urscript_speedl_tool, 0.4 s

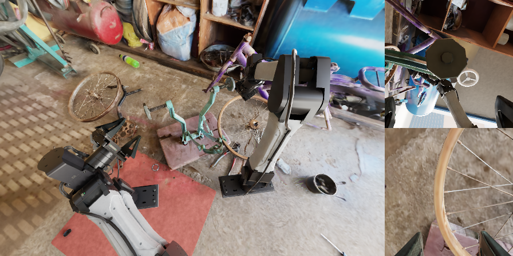R 269 544 541, 7 91 42, 60 30 -74, 48. L -211 395 225, 52 4 85, -23 -95 18, 90. Camera 790, 0 86 51, 100 0 0

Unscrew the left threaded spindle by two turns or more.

speedl(in_tool([-0.001, 0.000, 0.000, 0.00, 0.00, 0.00]), a=5) # right
rq_move(130) # right
speedl(in_tool([0.000, 0.000, 0.000, 0.00, 0.00, 0.00]), a=5) # left
rq_move(18) # left
